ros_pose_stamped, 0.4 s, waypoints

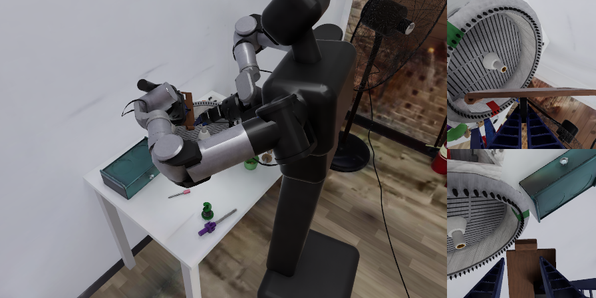R 369 0 206, 70 10 -70, 35 81 46, 44. L 433 -9 249, 15 -73 -67, 40 -57 71, 8. Camera -151 858 1044, 31 -65 -70, -90 -44 1
right_pose: {position: {x: 0.3689, y: 0.0000, z: 0.2058}, orientation: {x: 0.263, y: 0.885, z: 0.159, w: 0.350}}
right_gripper: {position: 0.0444}
left_pose: {position: {x: 0.4332, y: -0.0094, z: 0.2486}, orientation: {x: 0.887, y: 0.221, z: -0.016, w: 0.406}}
left_gripper: {position: 0.0079}

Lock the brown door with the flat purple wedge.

right_pose: {position: {x: 0.2999, y: -0.0111, z: 0.1554}, orientation: {x: 0.347, y: 0.921, z: 0.075, w: 0.159}}
right_gripper: {position: 0.0357}
left_gripper: {position: 0.0000}
